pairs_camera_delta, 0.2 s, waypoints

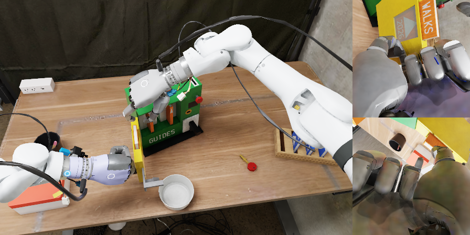R -108 6 773, -24 54 81, 97 17 18, 23, tips -61 -144 229, -58 -175 230, -30 -142 132, -9 -145 129, 10 -152 121. L -158 126 818, 13 -37 92, 99 10 -9, 0, tips -47 169 208, -48 176 211, -24 157 120, -4 160 116, 15 165 107. Camera 876, 0 -64 -77

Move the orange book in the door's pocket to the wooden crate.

R: position x=-6 y=+2 z=-1 rotation rx=+4.7 ry=+1.2 rz=-5.3 grip=+2 thumb thumb_x=+0 thumb_y=-1 thumb_z=+0 index index_x=+0 index_y=+1 index_z=+0 | L: position x=-5 y=+6 z=+3 rotation rx=-1.0 ry=-0.9 rz=-0.7 thumb thumb_x=+0 thumb_y=+0 thumb_z=+0 index index_x=+0 index_y=+0 index_z=+0
